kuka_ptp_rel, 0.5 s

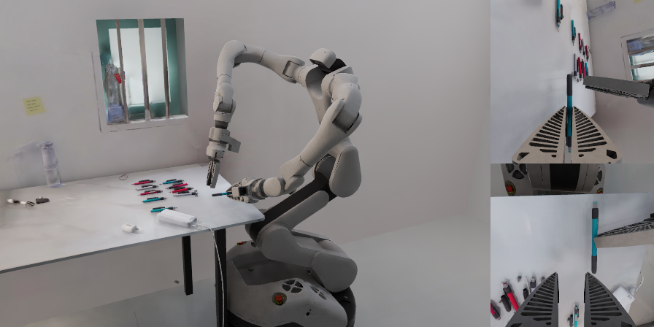R joints 45 -32 -132 -113 -12 5 41, 503 -19 77, 27 19 -94, -1 98 20, 49. L joints -26 65 150 -108 -137 6 -31, 441 45 49, 31 -86 -39, -2 -42 91, 8. Camera 975 1682 810, -32 -88 -34, -94 35 0

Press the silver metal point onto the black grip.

R: PTP_REL {A1 -5.37, A2 6.31, A3 2.70, A4 14.56, A5 10.98, A6 -0.11, A7 9.89}
R: GRIP(49.8)
L: GRIP(0.0)
